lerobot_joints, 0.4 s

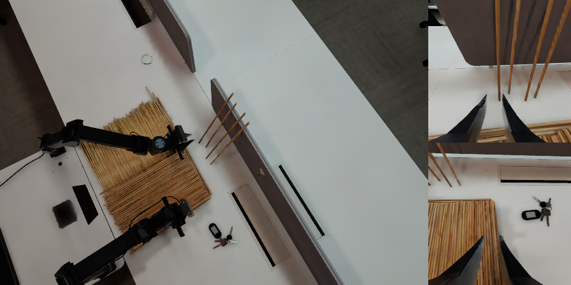R joints 6 91 65 -25 5 5, 420 -271 125, 60 -2 -80, -1 -100 1, 25. L joints -33 138 106 7 -26 -12, 591 5 106, 91 -9 -41, -9 -100 3, 25. Camera 542 -332 1303, 11 22 -97, 87 -49 -1
{"right_j1.pos": 5.8, "right_j2.pos": 91.1, "right_j3.pos": 64.7, "right_j4.pos": -24.6, "right_j5.pos": 5.1, "right_j6.pos": 5.4, "right_grip.pos": 29, "left_j1.pos": -33.2, "left_j2.pos": 137.5, "left_j3.pos": 106.1, "left_j4.pos": 7.4, "left_j5.pos": -25.6, "left_j6.pos": -11.6, "left_grip.pos": 29}

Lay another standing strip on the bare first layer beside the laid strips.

{"right_j1.pos": 4.1, "right_j2.pos": 91.8, "right_j3.pos": 65.4, "right_j4.pos": -22.3, "right_j5.pos": 3.4, "right_j6.pos": 3.5, "right_grip.pos": 30, "left_j1.pos": -33.0, "left_j2.pos": 139.7, "left_j3.pos": 108.5, "left_j4.pos": 9.1, "left_j5.pos": -25.0, "left_j6.pos": -11.1, "left_grip.pos": 29}
